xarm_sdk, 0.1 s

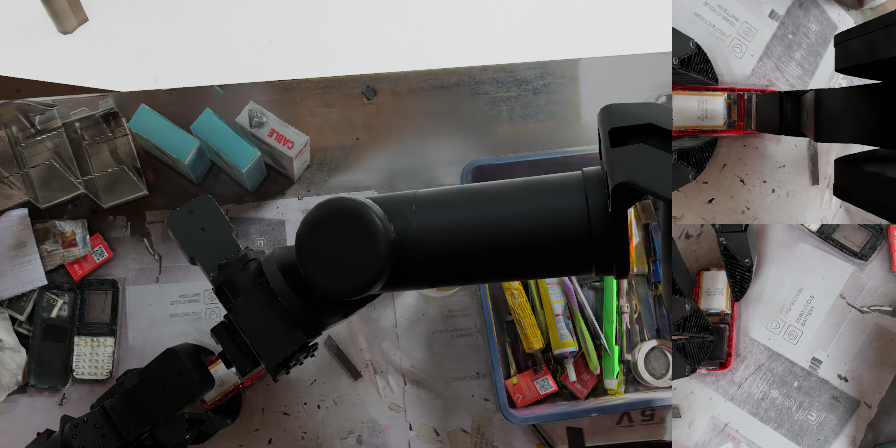R 216 128 39, -8 14 -99, 51 -85 -16, 0. L 188 177 18, 25 -44 -86, -86 -51 1, 46. Camera 170 44 916, 20 -2 -98, -8 -100 0
right.set_servo_cartesian([216.1, 128.3, 39.3, -170.7, -0.1, 30.9])
right.set_gripper_position(0)
left.set_servo_cartesian([188.1, 177.5, 17.7, 179.6, -30.4, -59.1])
left.set_gripper_position(371)

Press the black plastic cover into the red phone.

right.set_servo_cartesian([215.2, 127.6, 37.5, -170.8, 0.0, 30.9])
left.set_gripper_position(286)
